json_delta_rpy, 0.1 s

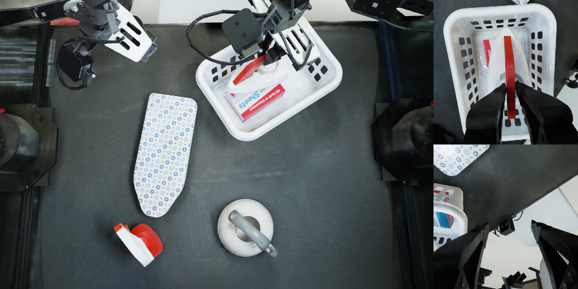R -172 -140 188, -19 18 -96, -69 -73 0, 50. L -128 94 197, 12 -24 -96, -87 -50 1, 10. Camera 146 5 773, -19 0 -98, 1 100 -1

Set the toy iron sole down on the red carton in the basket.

{"left": {"position": {"x": -0.4, "y": 0.4, "z": -2.7}, "rotation": {"roll": 0.0, "pitch": 0.2, "yaw": 0.6}, "grip": 0.00}}
